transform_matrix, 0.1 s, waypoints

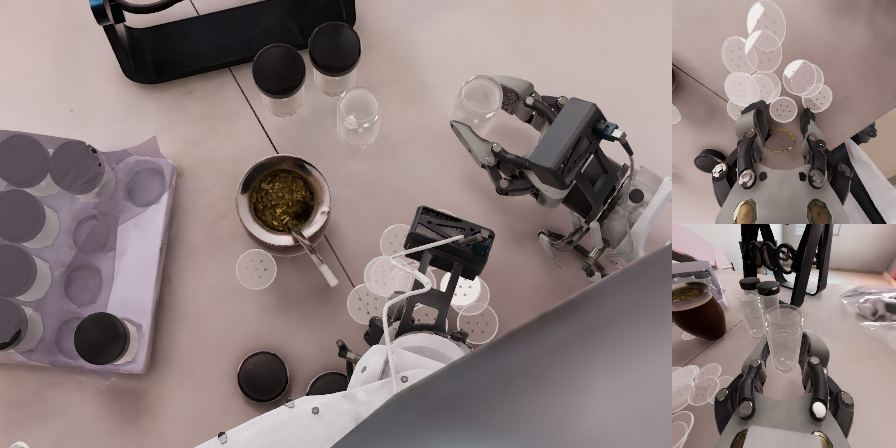R 353 -214 66, 90 42 -7, 42 -91 0, 42. L 200 -81 12, 20 -23 -95, -75 -66 0, 44. Camera 197 17 978, 13 -8 -99, -49 -87 0
right matrix: 0.064 0.422 0.904 0.353 0.032 -0.907 0.421 -0.214 0.997 0.002 -0.072 0.066; gripper: 0.042
left matrix: 0.629 -0.750 0.204 0.200 -0.713 -0.662 -0.232 -0.081 0.309 0.001 -0.951 0.012; gripper: 0.044

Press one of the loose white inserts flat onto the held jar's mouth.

right matrix: 0.065 0.423 0.904 0.352 0.032 -0.906 0.422 -0.214 0.997 0.001 -0.072 0.066; gripper: 0.026
left matrix: 0.630 -0.750 0.202 0.199 -0.715 -0.662 -0.226 -0.080 0.303 -0.002 -0.953 0.011; gripper: 0.043
